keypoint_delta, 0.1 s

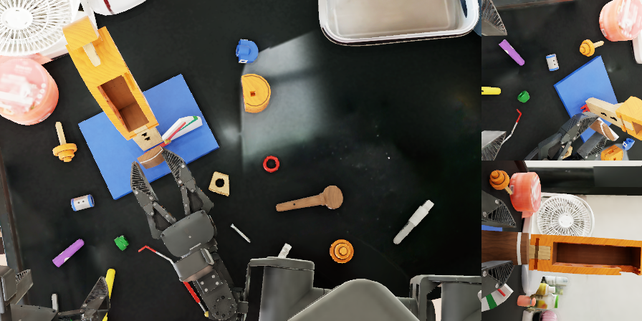R -136 834 155, -49 1 87, 87 -6 49, 42. L -248 811 -20, 16 82 55, 99 -13 -9, 108. Camera 928, 0 98 18, 100 0 0

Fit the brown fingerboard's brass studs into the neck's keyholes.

R496498507541496524469503481 L500500500
